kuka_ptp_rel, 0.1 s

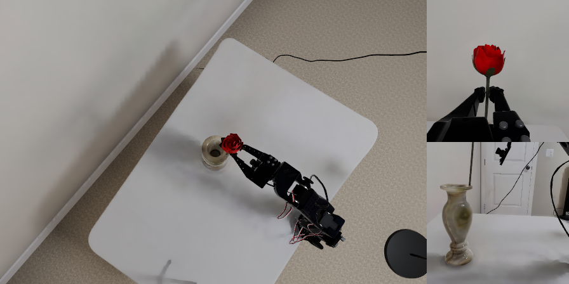R joints -6 -12 -33 43 -82, 292 25 345, 99 11 0, 11 -99 11, 3. Camera 261 136 975, 12 -12 -99, -74 -68 0

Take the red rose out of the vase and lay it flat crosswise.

PTP_REL {A1 0.11, A2 -1.71, A3 1.38, A4 0.72, A5 0.52}
GRIP(0.0)
